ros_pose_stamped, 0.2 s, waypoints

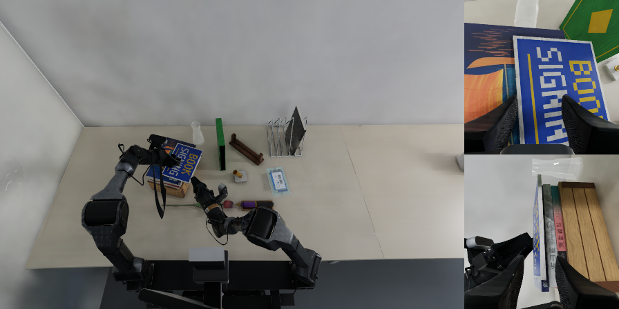R 331 111 134, 85 52 -8, -7 -4 -100, 36. L 433 212 152, 42 -42 -81, -42 -88 23, 51. Camera -100 -24 1043, 53 -2 -85, -2 -100 1
right_pose: {position: {x: 0.3309, y: 0.1108, z: 0.1337}, orientation: {x: -0.641, y: 0.362, z: -0.330, w: 0.591}}
right_gripper: {position: 0.0358}
left_pose: {position: {x: 0.4329, y: 0.2115, z: 0.1515}, orientation: {x: 0.933, y: -0.178, z: 0.259, w: 0.173}}
left_gripper: {position: 0.0508}

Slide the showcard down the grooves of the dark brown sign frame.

right_pose: {position: {x: 0.3307, y: 0.1111, z: 0.1339}, orientation: {x: -0.642, y: 0.361, z: -0.329, w: 0.591}}
right_gripper: {position: 0.0353}
left_pose: {position: {x: 0.4287, y: 0.2095, z: 0.1517}, orientation: {x: 0.934, y: -0.180, z: 0.257, w: 0.170}}
left_gripper: {position: 0.0501}
